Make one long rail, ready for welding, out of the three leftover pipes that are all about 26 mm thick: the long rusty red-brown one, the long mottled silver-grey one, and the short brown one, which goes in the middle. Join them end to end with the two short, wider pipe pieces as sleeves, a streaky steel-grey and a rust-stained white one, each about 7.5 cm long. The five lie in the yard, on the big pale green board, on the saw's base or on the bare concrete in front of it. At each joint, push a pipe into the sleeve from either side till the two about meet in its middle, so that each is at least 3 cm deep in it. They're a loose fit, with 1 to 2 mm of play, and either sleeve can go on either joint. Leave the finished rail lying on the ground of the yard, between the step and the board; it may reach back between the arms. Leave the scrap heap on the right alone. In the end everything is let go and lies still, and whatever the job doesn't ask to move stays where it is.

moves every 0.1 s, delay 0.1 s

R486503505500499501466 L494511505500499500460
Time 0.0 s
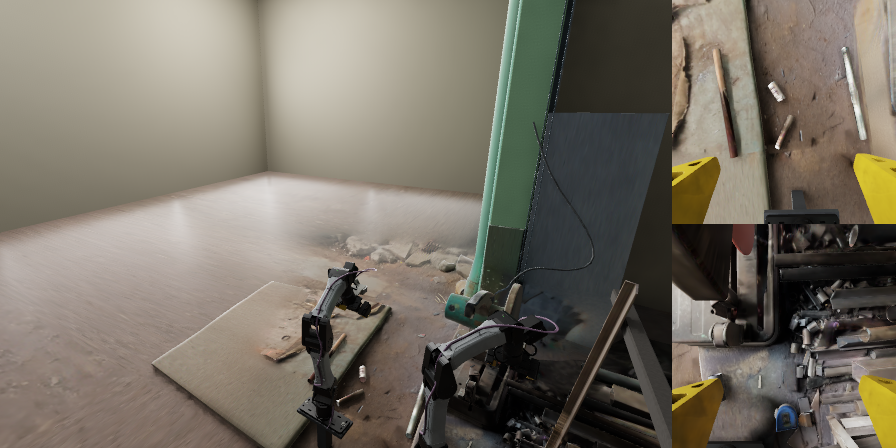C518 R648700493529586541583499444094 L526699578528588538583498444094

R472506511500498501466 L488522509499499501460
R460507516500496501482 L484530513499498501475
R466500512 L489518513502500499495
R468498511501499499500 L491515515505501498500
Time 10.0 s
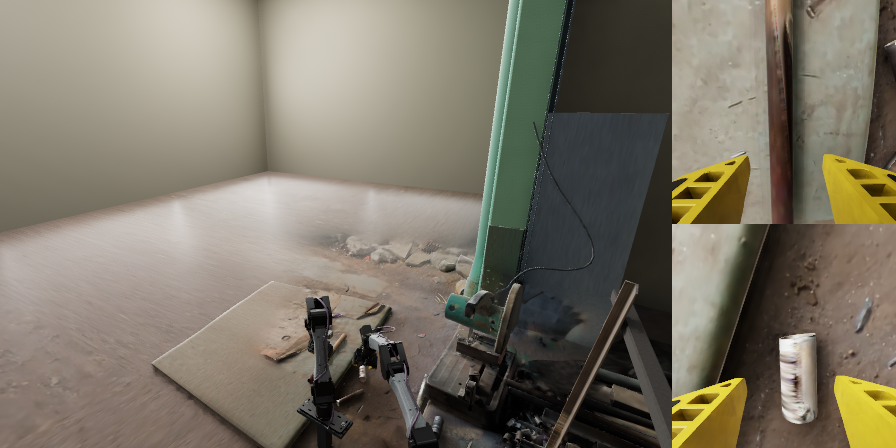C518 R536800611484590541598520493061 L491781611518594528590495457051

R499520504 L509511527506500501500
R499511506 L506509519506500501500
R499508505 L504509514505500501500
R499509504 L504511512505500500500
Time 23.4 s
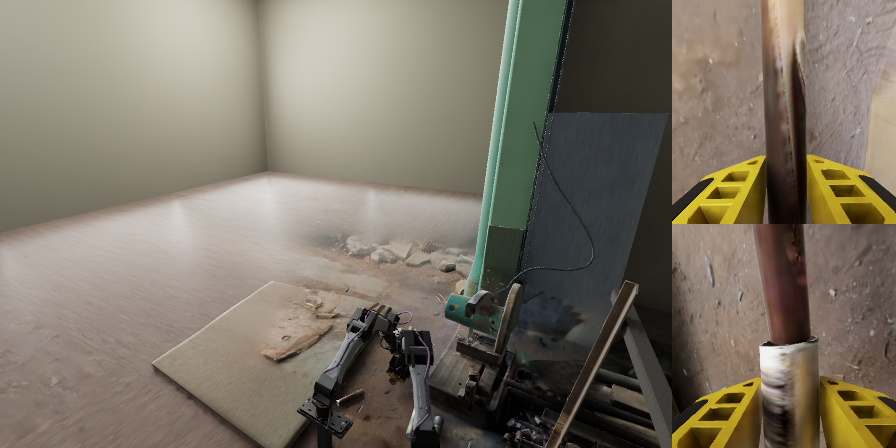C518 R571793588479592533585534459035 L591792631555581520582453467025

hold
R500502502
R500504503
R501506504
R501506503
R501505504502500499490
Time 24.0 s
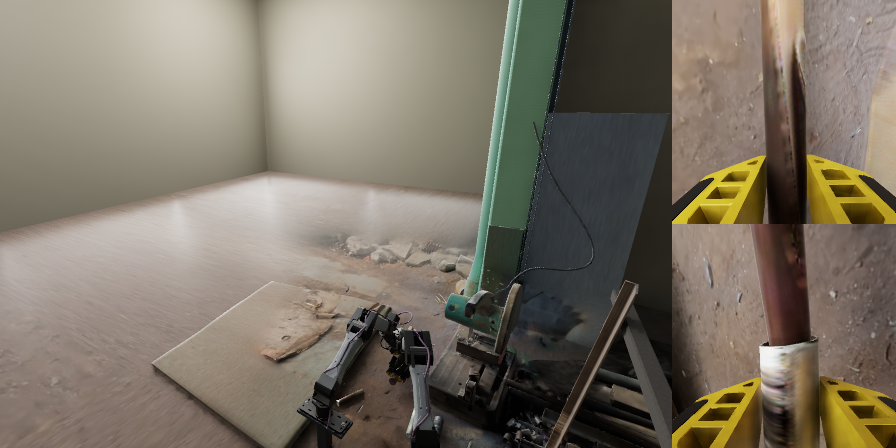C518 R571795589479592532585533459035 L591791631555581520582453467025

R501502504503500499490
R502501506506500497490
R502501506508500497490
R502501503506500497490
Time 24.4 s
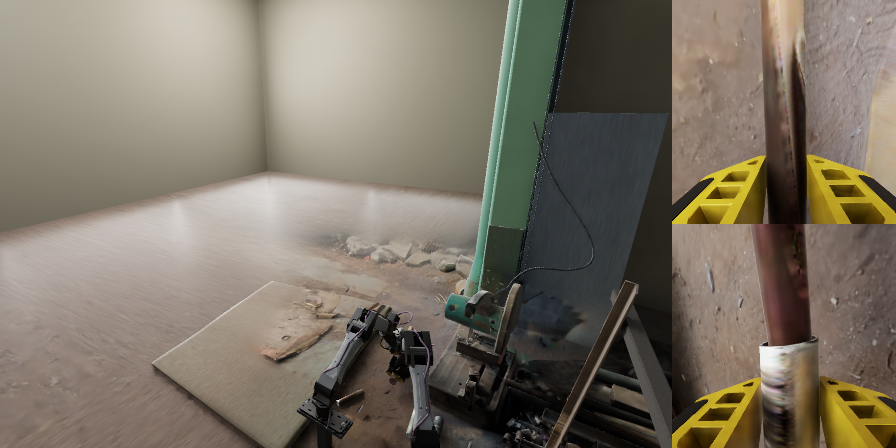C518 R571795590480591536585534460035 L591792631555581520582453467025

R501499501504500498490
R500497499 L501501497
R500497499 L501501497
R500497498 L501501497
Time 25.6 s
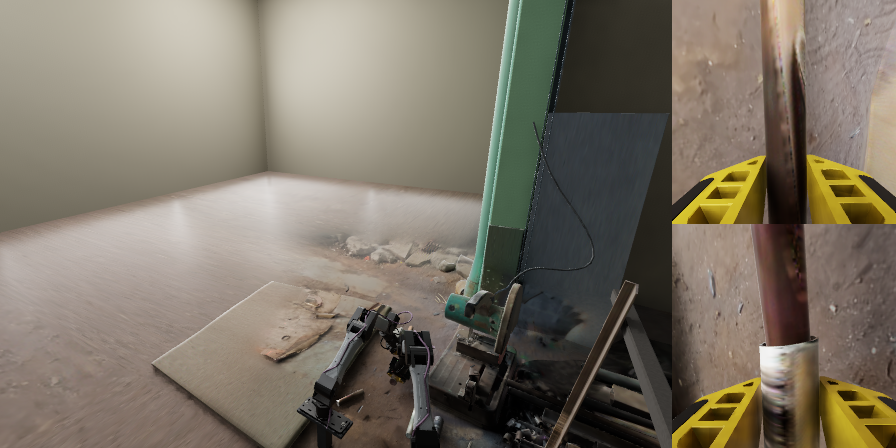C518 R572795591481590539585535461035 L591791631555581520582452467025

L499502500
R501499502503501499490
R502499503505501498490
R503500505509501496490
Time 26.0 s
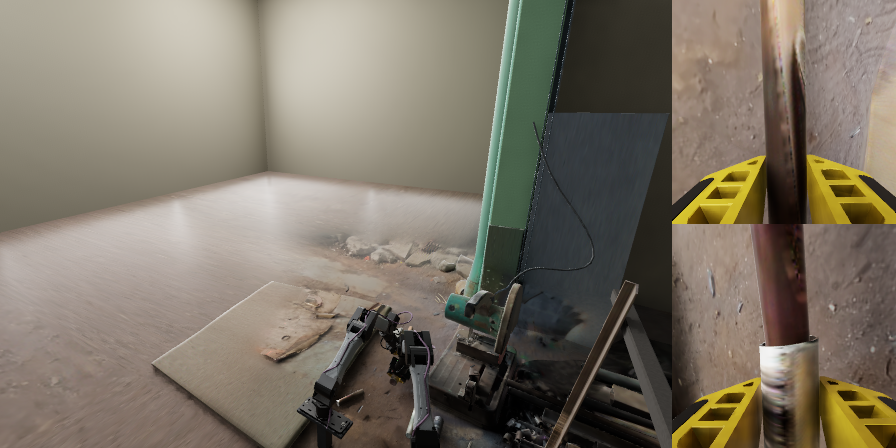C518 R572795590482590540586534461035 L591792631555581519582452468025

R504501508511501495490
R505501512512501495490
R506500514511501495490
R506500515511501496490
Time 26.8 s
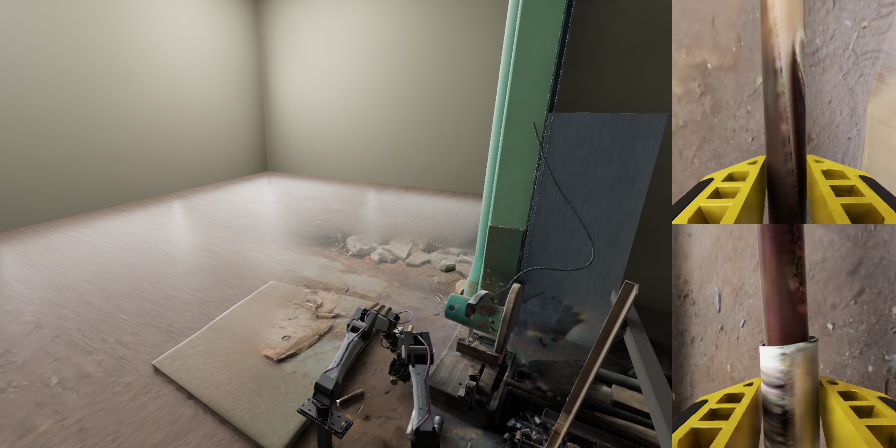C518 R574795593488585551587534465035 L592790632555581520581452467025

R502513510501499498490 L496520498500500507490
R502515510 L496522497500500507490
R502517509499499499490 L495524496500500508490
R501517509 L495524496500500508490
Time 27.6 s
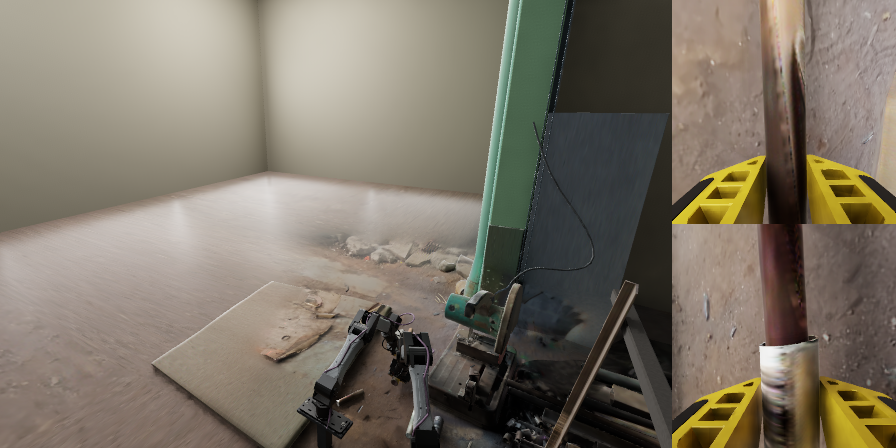C518 R575799595490587549588531464035 L592796632550584520585457468025

R501516509 L494523496500500508490
R500517509499498499490 L494523496500500508490
R500517509 L494523496500500508490
R501517509499498499490 L494523496500500508490
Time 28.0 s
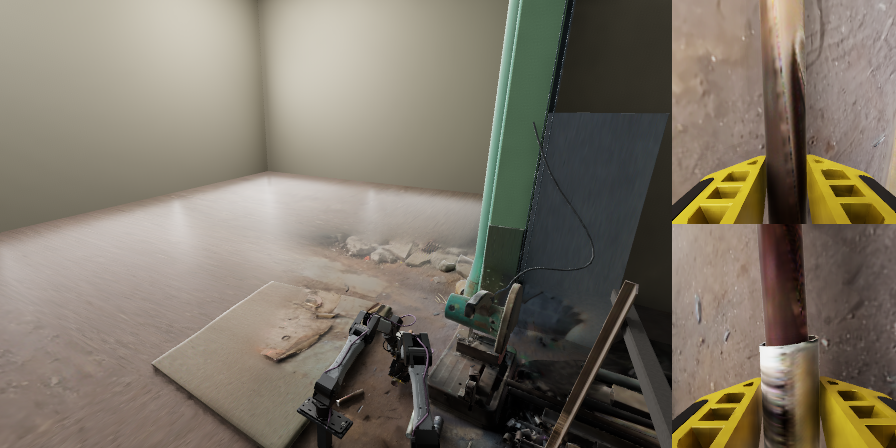C518 R575801597491587548588529463035 L592798632548586520586460468025

R501517507 L494523496500500508490
R500517507499499499490 L494523495500500508490
R499514507 L494520495500500507490
R499512506 L494517495500501506490
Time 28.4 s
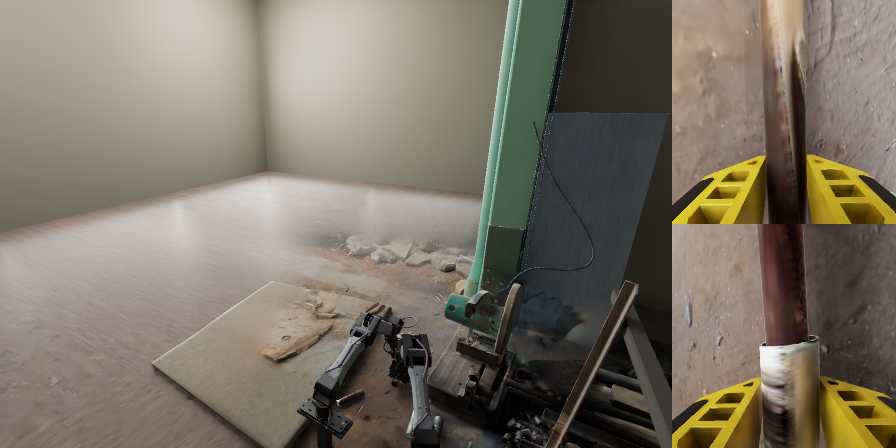C518 R576803597492588546589528463035 L592801632545587520587462468025

R500510506 L494515496500501506490
R500510506 L494514497500500505490
R500510506 L494514497500500505490
R500510506 L494514496500500505490
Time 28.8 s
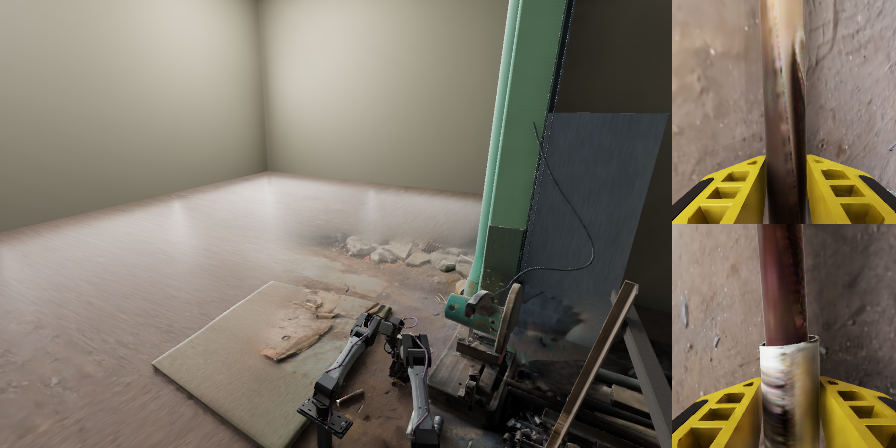C518 R576804598492588546589527463035 L592802632544588520587464468025

R500509504 L494513496500500505490
R499506503 L495510497500500503490
R500502503 L496505498
R500499503 L497503499
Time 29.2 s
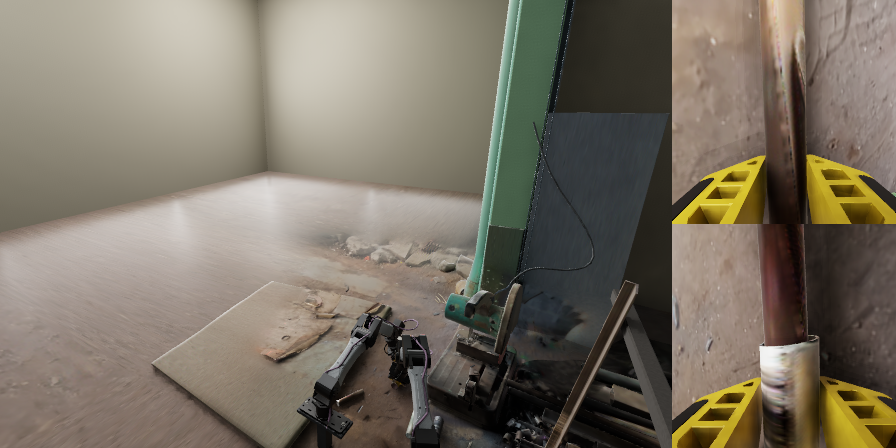C518 R576806598492588546589527463035 L592804631542589521588466467025

R500499502 L497503498
L497503498
L497503498
L498502498
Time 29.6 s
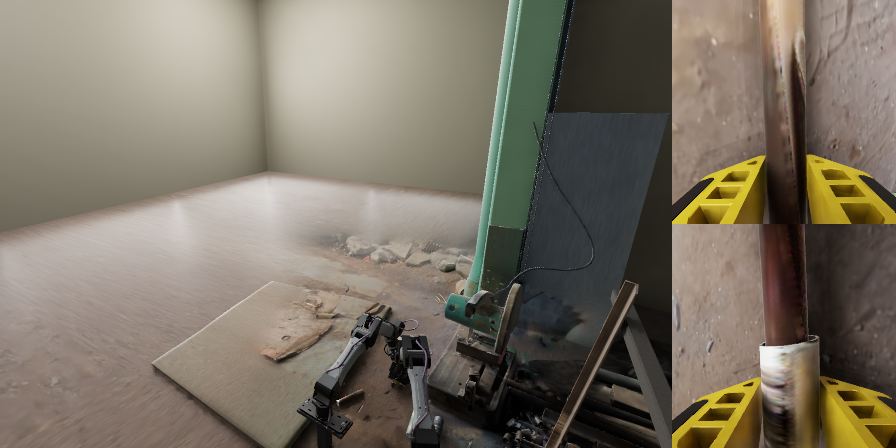C518 R575807598492588546589527464035 L592804632542588521588466467025

R500498501 L498502497
R500498501 L498502497
R500498501 L498502497
R500497501 L498501497
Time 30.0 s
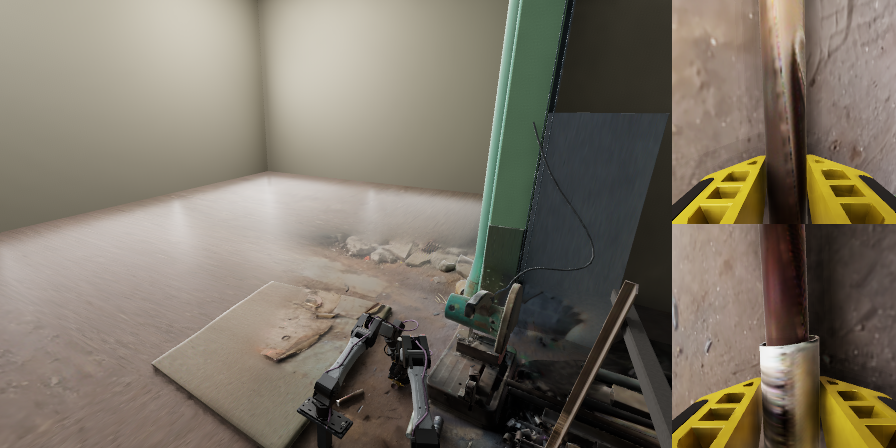C518 R575807598492588546589527464035 L592804632542588521588466467025

R500497501 L498501497
R500497501 L498501497
R500497501 L498501497
R499497501 L498501497
R500497501 L498501497
R500497501 L498501497
R500497501 L499501497
R500498502 L498500497
R500497503 L498501498
R501497503 L498501498
R501498504 L499501498
R500498504 L499501498
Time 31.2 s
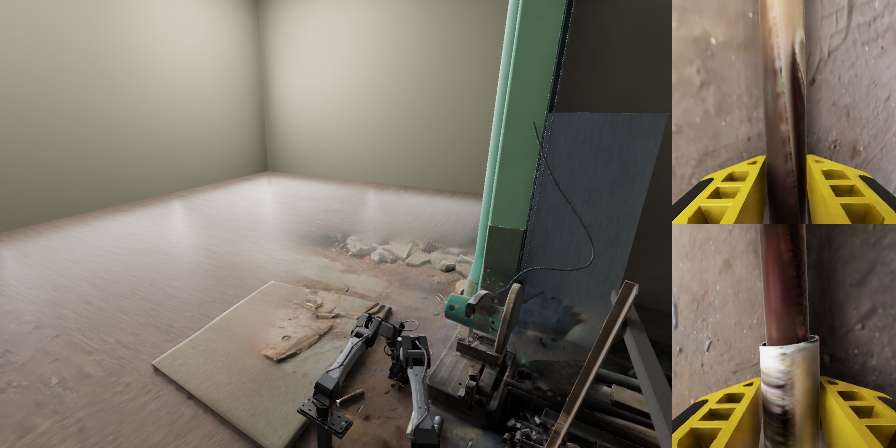C518 R575807598491589545589527464035 L592804631542588521588466467025

R500498504 L499501498
R500498504 L499501498
R500498505
R500498505
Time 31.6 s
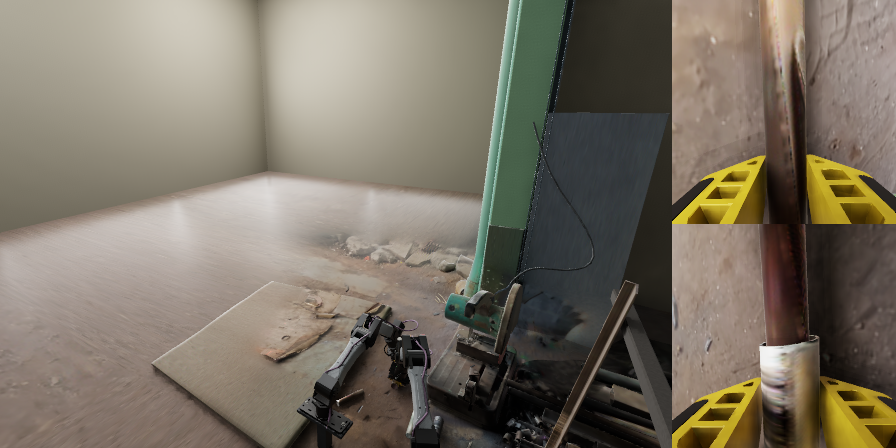C518 R575807598491589545589527463035 L592804631542588521588466467025

R500499504
R500499504
R500499504
R500499504
R500499504
R500499504
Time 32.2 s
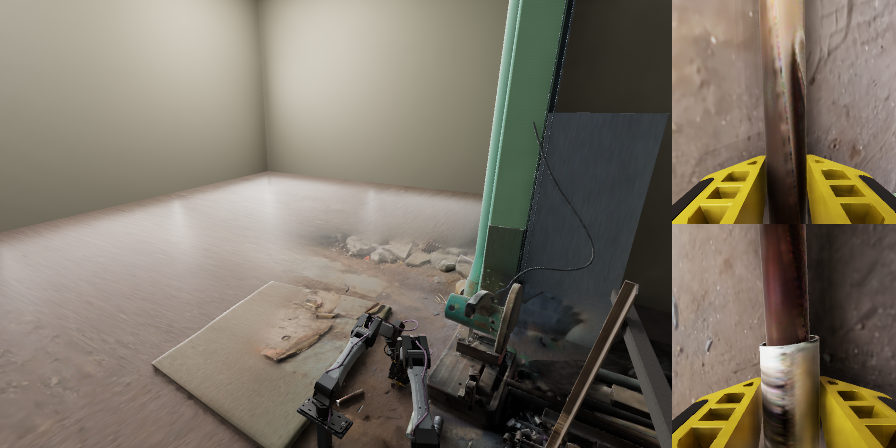C518 R575807598491589545589527463035 L592804631542588521588466467025

R500499503
R500499502
hold
hold
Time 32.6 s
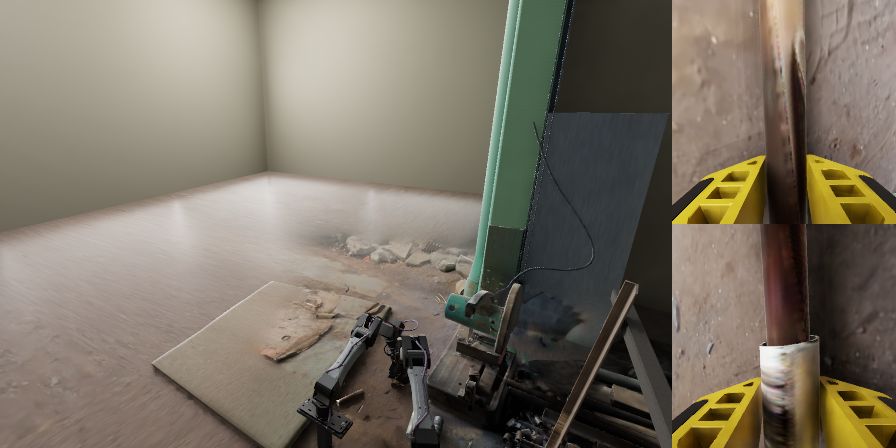C518 R575807599491589546589527464035 L592804631542588521588466467025

L500500500499500500523
L500500500499500500523
L501499501500500500517
R500502497 L504497506503500498500
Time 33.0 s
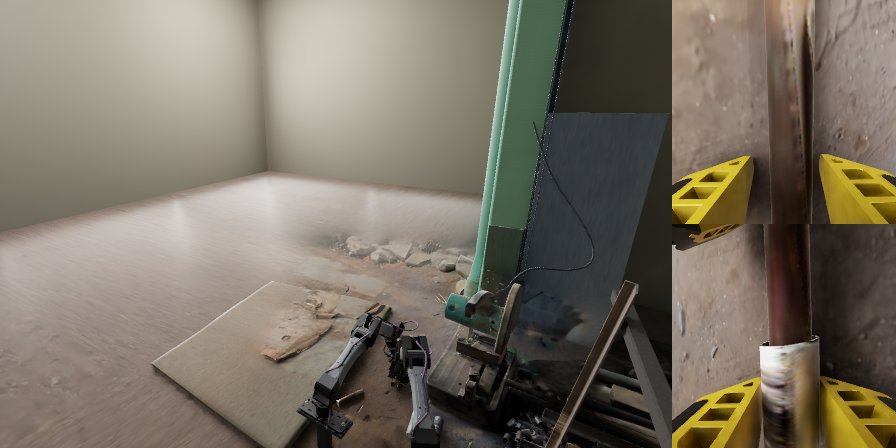C518 R575806600492587548589528464035 L590805629540590517589467468046

R500502496 L503495507503500498500
R500502496 L502493507503500498500
R499502496 L497481506503500498500
R499502496 L493468505503500498500
R500502496 L482457503504501499500
R500502496 L476446506507503498500
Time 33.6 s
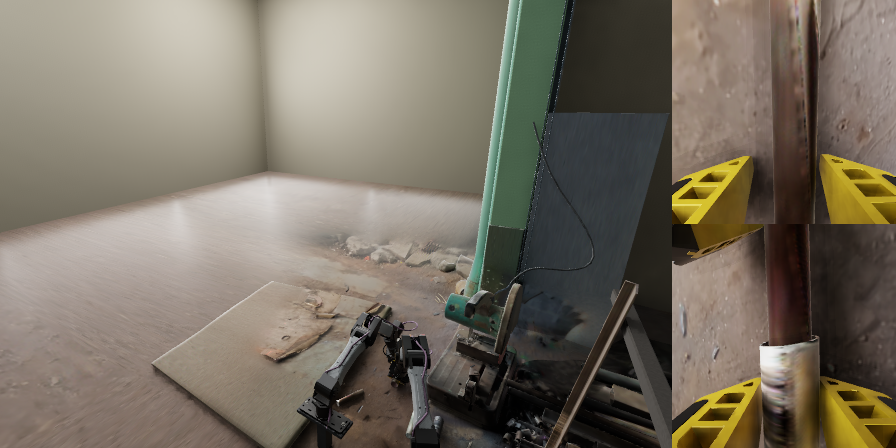C518 R575806600492587548589528464035 L587804627538591515590468469046

R500502496 L470446507511506497500
R499502497 L468454505513509497500
R500502497 L467465503515511497500
R500502497 L481476507513509497500
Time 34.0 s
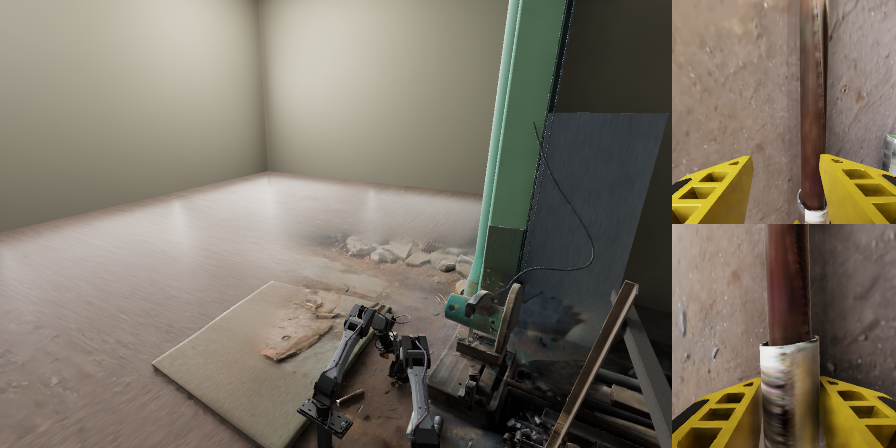C518 R575806600492588547589528464035 L574792623537592516589471464046

R500502497 L482477506514510497500
R500502497 L481475504516511496500
R500501498 L472473498517512497500
L482472507516509496500
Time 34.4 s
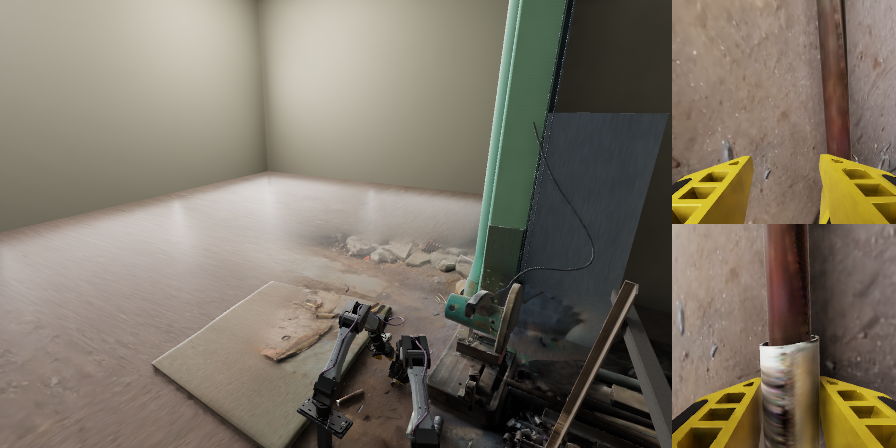C518 R575806599491588547589528464035 L564791617536592517586474456046

L485472508517510495500
L485476501517511496500
L476480488516513497500
L484480497515510497500
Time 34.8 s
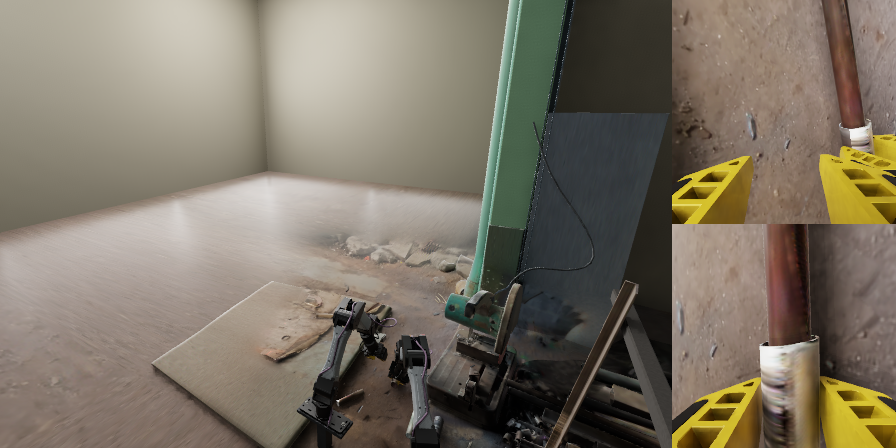C518 R575806599491588547589528464035 L556789611537591520582478447046

L487480499516510496500
L488481496518510496500
L481483484517511497500
L488483494515509497500
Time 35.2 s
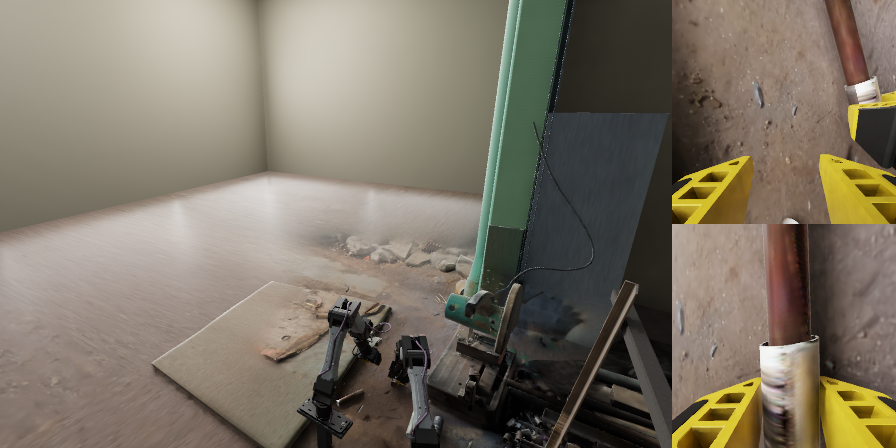C518 R575806599491588547589528464035 L548788603537590522578483440046

L490482497516509496500
L489483496517510496500
L481486483517511497500
L488486493515509497500
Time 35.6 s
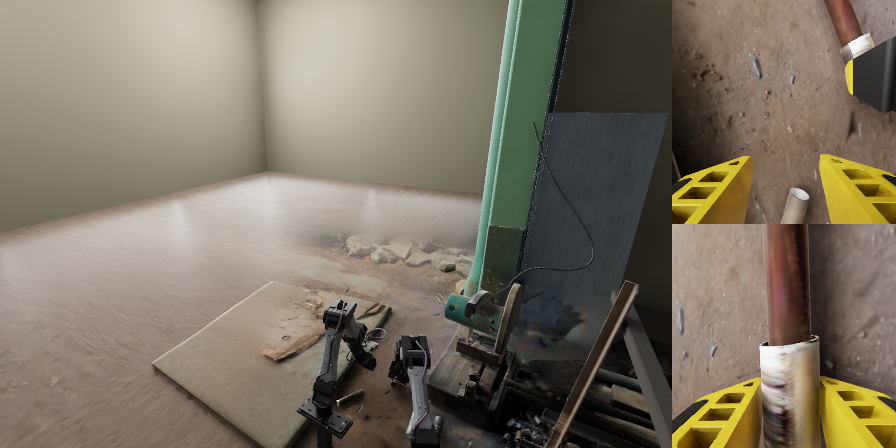C518 R575806599491588547589528464035 L541787594539589525573487433046

L489485495516510497500
L488485494517511497500
L481486483517511498500
L488486491514509497500
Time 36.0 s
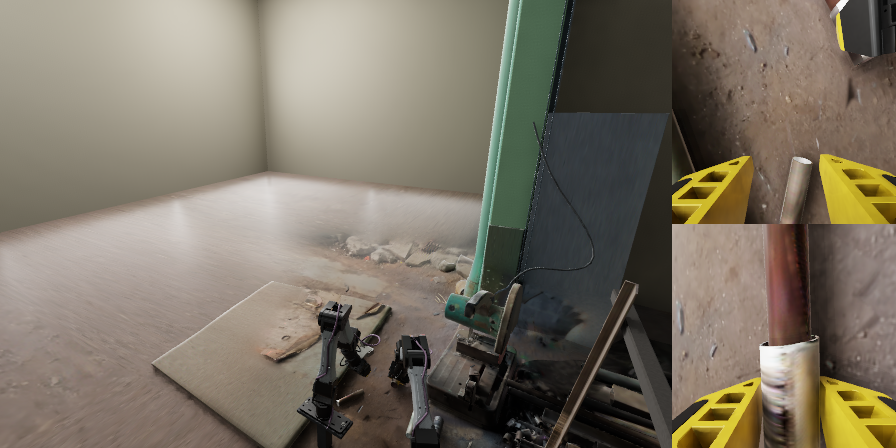C518 R575806599491588547589528464035 L534786586540587528568493427046

L489486493515510497500
L487487491516511497500
L482489483516511498500
L488489489514510498500
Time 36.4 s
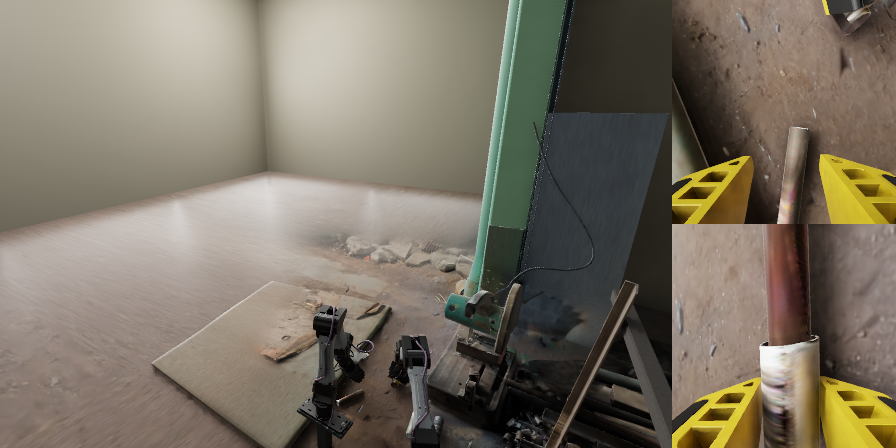C518 R575806599491588546589528464035 L527786577541586531563498422046

L493488495514510498500
L494489498513509498500
L493490495512508498500
L494491495511508498500
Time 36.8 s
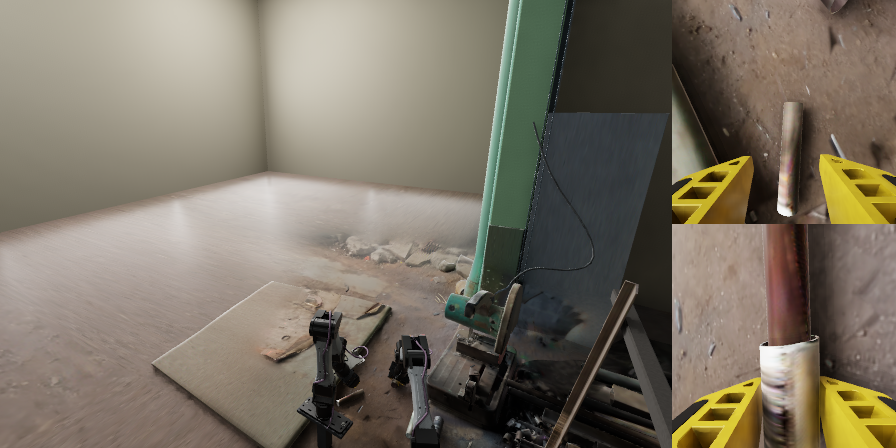C518 R575806599491588546589527464035 L523785572543584534558503419046

L497491498510507498500
L498492499509506498500
L499493499508506498500
L498494498508505498500
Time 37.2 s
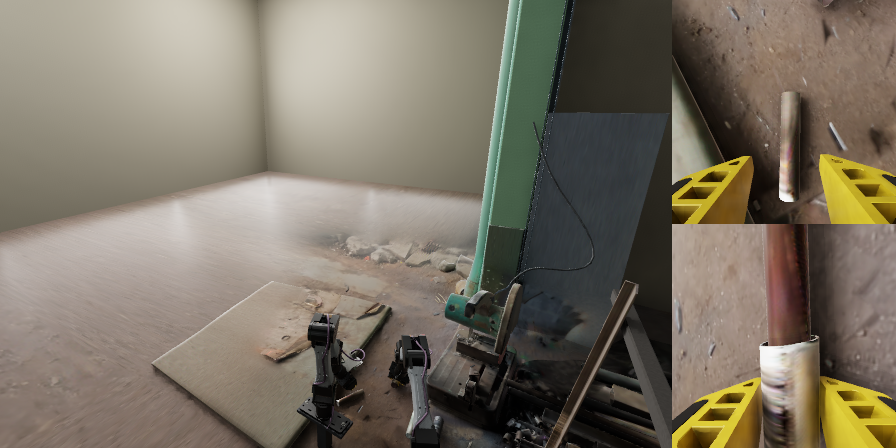C518 R575806599491588546589527464035 L521784570544583535555507417046

L498494498507505498500
L498494498507505498500
L500494501506504498500
L502495501505503498500
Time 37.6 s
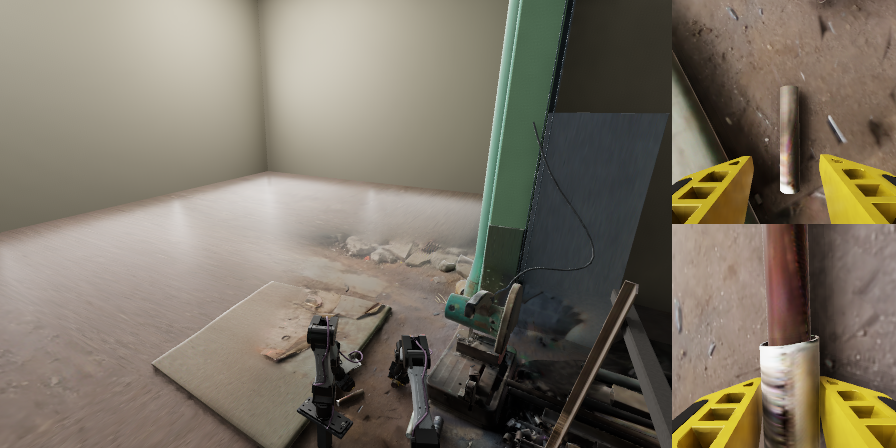C518 R575806599491588546589527464035 L519784568545582537553509415046

L503496502505503498500
L503496503505502498500
L503495504505502498500
L503494505505502498500
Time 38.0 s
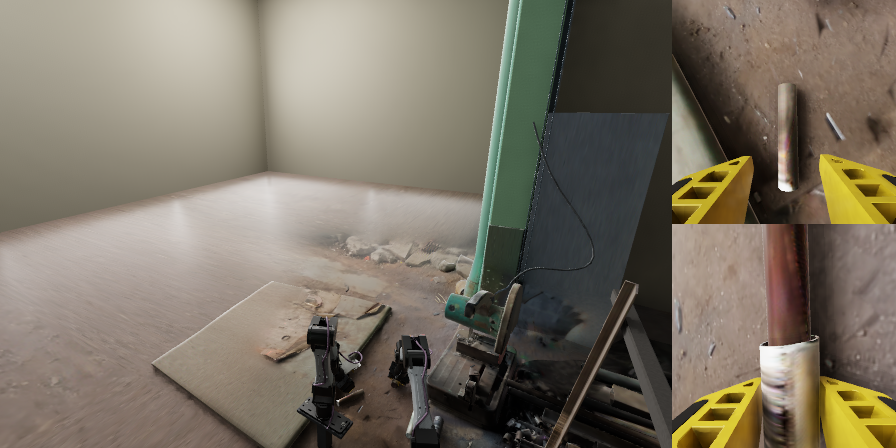C518 R575806599491588546589527464035 L519784567545582536552509415046

L503494506505502498500
L502495505504501498500
L501497504
L501499502
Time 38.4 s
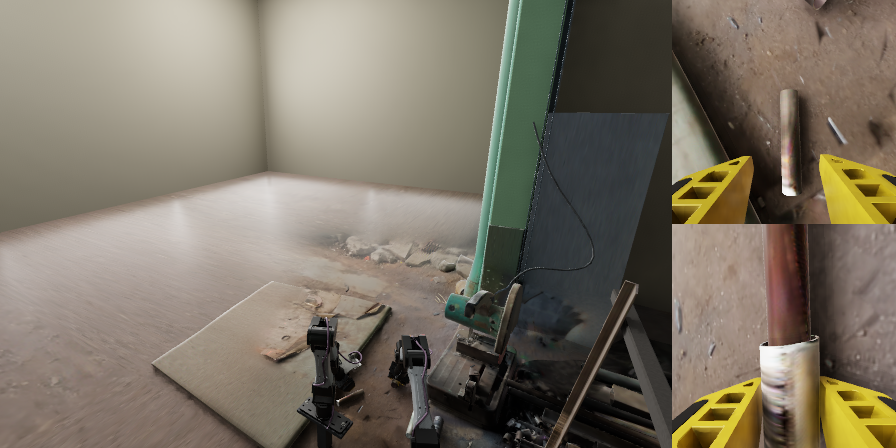C518 R575806599492588546589527464035 L519783568547579539551511415046

hold
hold
hold
hold
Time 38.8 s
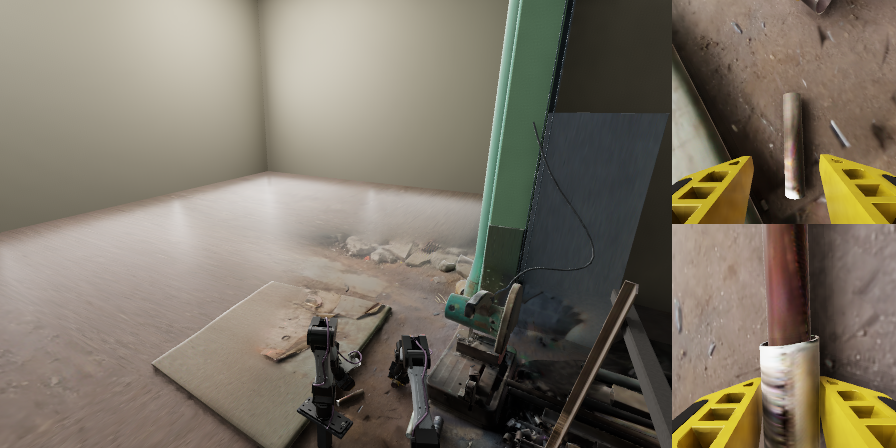C518 R575806599492588546589527464035 L520783569547579539551512415046

hold
L500501498
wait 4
L500516500
L501530500
L502533501
L502529508504500499500
L504518520511500498500
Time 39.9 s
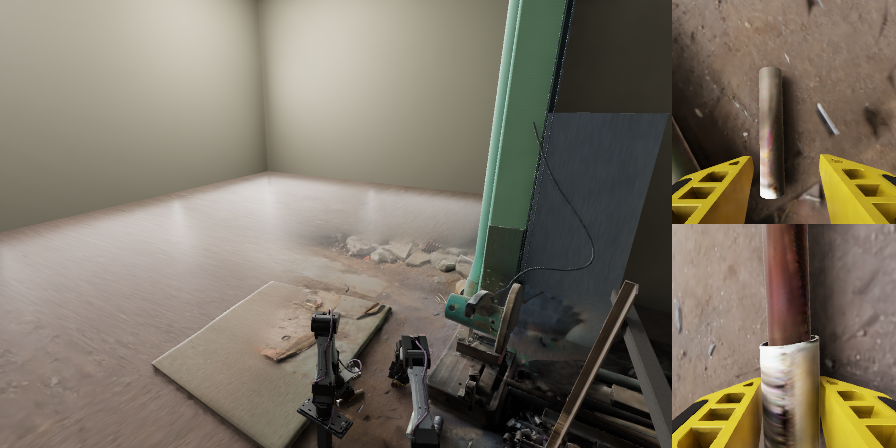C518 R575806599492588546589527464035 L519795563546583531551504414046

L505517523511500498500
L504508520510500498500
L504504521510500498500
L503504521509500498500
